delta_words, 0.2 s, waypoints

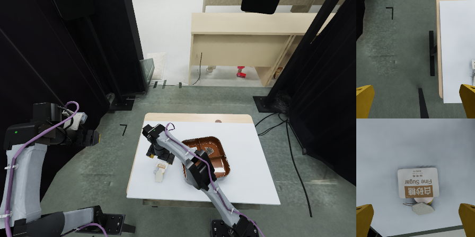R -108 794 353, -4 100 -9, 94 1 -34, 92. L -407 544 342, 4 87 49, 100 -1 -5, 93. Camera 870, -1 78 63, 100 2 0

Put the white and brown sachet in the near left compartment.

R right 1 up 2 near 8 tipnear 2 cw 1 tipright 1 close 1 L right 0
